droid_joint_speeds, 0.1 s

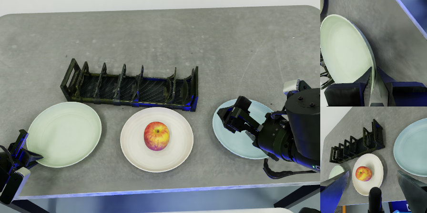R joints 40 37 42 -43 9 60, 205 -171 192, 68 37 -63, -17 -77 -62, 86. L joints 25 59 22 -32 34 150, 214 294 33, 48 -38 -79, -59 53 -61, 7. Camera -44 -7 610, 58 -2 -82, -4 -100 0

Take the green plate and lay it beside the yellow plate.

[0.00, 0.00, 0.00, 0.00, 0.00, 0.00, 0.00, -0.01, 0.00, 0.00, 0.01, 0.01, -0.01, 1.00]
